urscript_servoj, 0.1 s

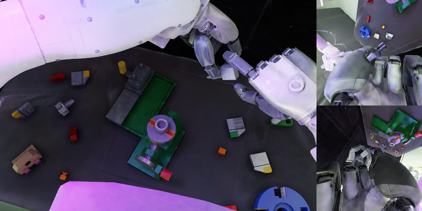R joints 80 -66 17 114 -126 -5 5, 477 -84 347, 55 46 -70, -51 -47 -72, 46, tips -49 -65 202, -45 -120 202, -21 -75 99, -2 -79 92, 15 -87 82. L joints 120 -18 -22 71 -47 40 -4, 484 -56 321, -40 -23 -88, 88 -35 -31, 6, tips -39 90 191, -40 103 192, -20 75 102, 0 77 96, 19 83 84. Camera 187 3 796, 38 9 -92, 24 -97 0
servoj([1.4036, -1.1532, 0.2964, 1.9972, -2.1997, -0.0808, 0.0955]) # right
rq_move(130) # right
set_thumb([-0.049, -0.065, 0.202]) # right
set_index([-0.045, -0.120, 0.202]) # right
set_middle([-0.021, -0.075, 0.099]) # right
set_ring([-0.002, -0.079, 0.092]) # right
set_little([0.015, -0.087, 0.082]) # right
servoj([2.0864, -0.3214, -0.3924, 1.2443, -0.8244, 0.6962, -0.0751]) # left
rq_move(240) # left
set_thumb([-0.039, 0.090, 0.191]) # left
set_index([-0.040, 0.103, 0.192]) # left
set_middle([-0.020, 0.075, 0.102]) # left
set_ring([0.000, 0.077, 0.096]) # left
set_little([0.019, 0.083, 0.084]) # left

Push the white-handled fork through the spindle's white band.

servoj([1.4018, -1.1427, 0.2933, 1.9888, -2.2047, -0.0823, 0.0932]) # right
rq_move(126) # right
set_thumb([-0.049, -0.066, 0.202]) # right
set_index([-0.045, -0.119, 0.202]) # right
rq_move(255) # left
set_ring([0.000, 0.077, 0.095]) # left
